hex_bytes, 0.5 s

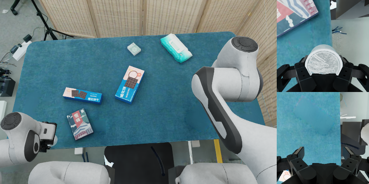R 288 757 326, 0 100 -4, -2 -4 -100, 85. L -436 989 185, 0 100 -1, -2 -1 -100, 62. Camera 1067, 0 91 41, 100 0 0

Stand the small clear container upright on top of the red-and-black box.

800800800800800800002B6F51C75A8127EA7E9BE6
